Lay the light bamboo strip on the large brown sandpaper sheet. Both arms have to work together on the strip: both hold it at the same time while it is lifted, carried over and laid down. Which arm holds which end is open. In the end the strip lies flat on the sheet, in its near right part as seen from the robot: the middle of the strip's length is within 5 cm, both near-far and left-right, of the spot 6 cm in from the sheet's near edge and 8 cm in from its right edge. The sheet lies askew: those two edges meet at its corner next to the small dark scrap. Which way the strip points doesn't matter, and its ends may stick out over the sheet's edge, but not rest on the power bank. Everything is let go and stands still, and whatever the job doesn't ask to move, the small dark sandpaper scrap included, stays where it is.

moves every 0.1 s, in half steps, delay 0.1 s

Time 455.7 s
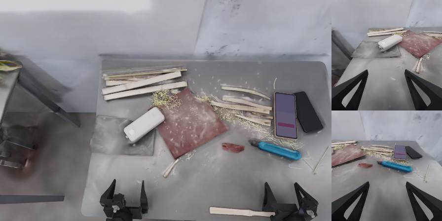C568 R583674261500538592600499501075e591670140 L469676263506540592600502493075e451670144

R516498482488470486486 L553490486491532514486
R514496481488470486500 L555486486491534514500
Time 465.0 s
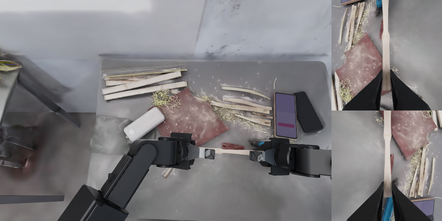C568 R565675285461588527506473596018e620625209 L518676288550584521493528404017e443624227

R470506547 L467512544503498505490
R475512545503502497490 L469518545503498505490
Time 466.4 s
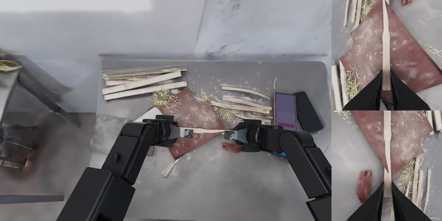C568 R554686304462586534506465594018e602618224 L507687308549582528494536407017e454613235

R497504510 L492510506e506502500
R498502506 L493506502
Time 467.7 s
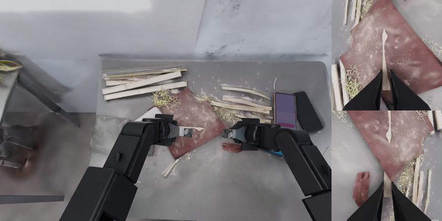C568 R553687305462586535507465593018e599617226 L506688309549582529494537407017e456613235

R502478494500498500524 L496480494499500502524
R500466487499498502516 L497466489500502500516
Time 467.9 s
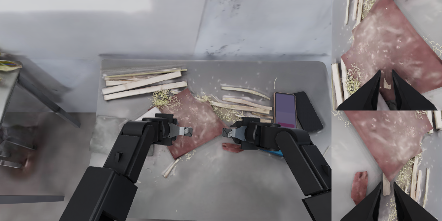C568 R554686306465586536506464593031e599617226 L506688309547583529494536407030e455613235

R506432481503500505536 L496434480503504497537
R521416469501500504529 L493406475504504495530
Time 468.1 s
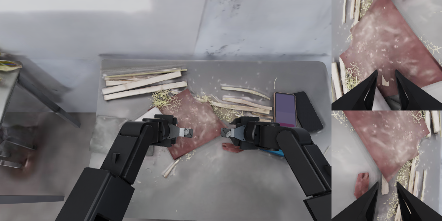C568 R553681305465587535506464593048e601617225 L504686307545585528494534406047e451613234

R522412463503498505540 L500384475509506492540
R515426454500498506533 L506382475509506492532
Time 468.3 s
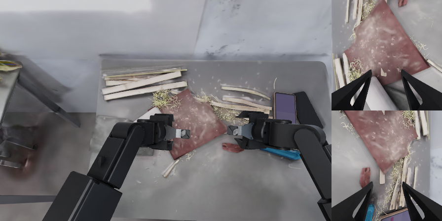C568 R555670304466587536506463593074e607617222 L501679304545585527495533406074e443614231

R503464465500496506520 L514422481509508492519
R504498482501498504505 L514462496508506496505
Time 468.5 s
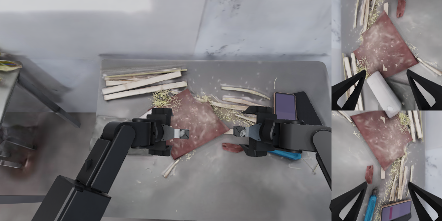C568 R555662301464586537506463593097e610618220 L501669301546584528495534406097e438614229

R507518485 L511488497
R509520484 L511488499
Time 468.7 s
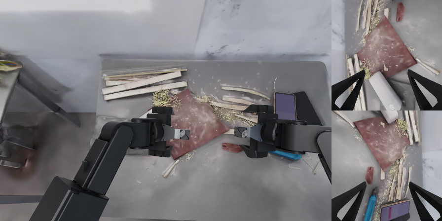C568 R555661300462585537506462592100e611618220 L502668301547584528494535406099e437614229

R507520485 L509488499
R507520485 L508488501
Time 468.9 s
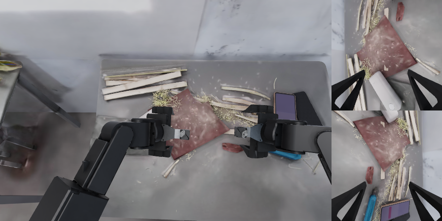C568 R555661300463585537506463593100e611619220 L501668301547584528494535406099e437614229

R508514488 L509488499
R506506494 L506490500
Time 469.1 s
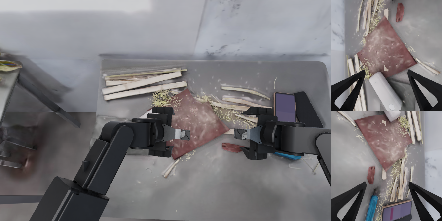C568 R556663299463586536506464593100e611619219 L502667301547583528494535407099e437614229

R504500499 L504492501
L501496503
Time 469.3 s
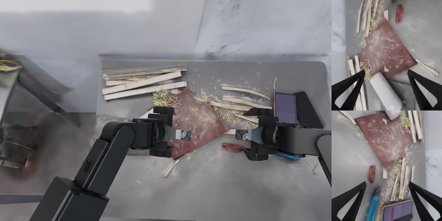C568 R556663299463586536507464593100e612620219 L503667301547583529493536407099e437614229

L499496502
hold
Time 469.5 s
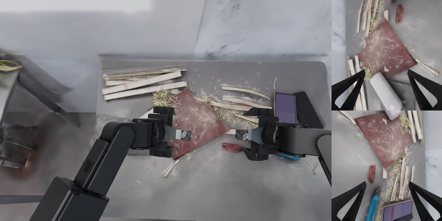C568 R556663299463586536507464593100e612620218 L503667301547583529493536407099e437614229

hold
hold
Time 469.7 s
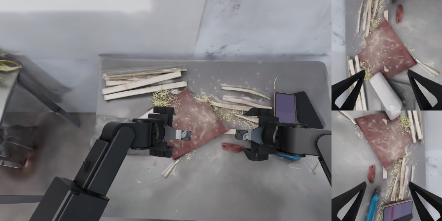C568 R556663299463586536507464593100e612620218 L503667301547583529493536407099e437614229

hold
hold
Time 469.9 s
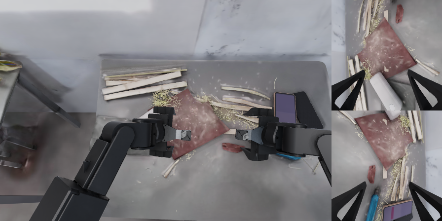C568 R556663299463586536507464593100e612620218 L503667301547583529493536407099e437614229

hold
hold
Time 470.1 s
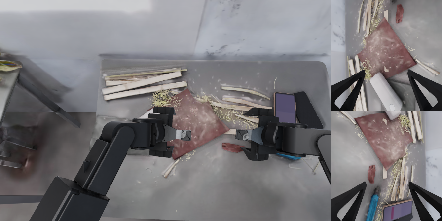C568 R556663299463586536507464593100e612620218 L503667301547583529493536407099e437614229

hold
hold
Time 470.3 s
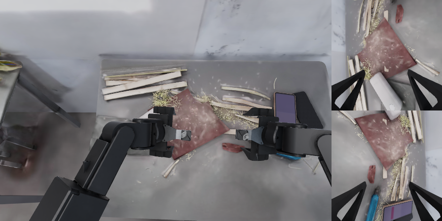C568 R556663299463586536507464593100e612620218 L503667301547583529493536407099e437614229

hold
hold
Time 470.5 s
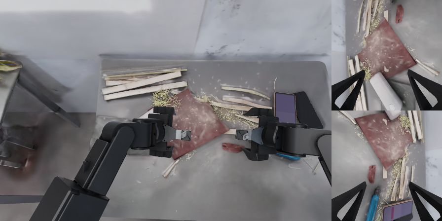C568 R556663299463586536507464593100e612620218 L503667301547583529493536407099e437614229

done
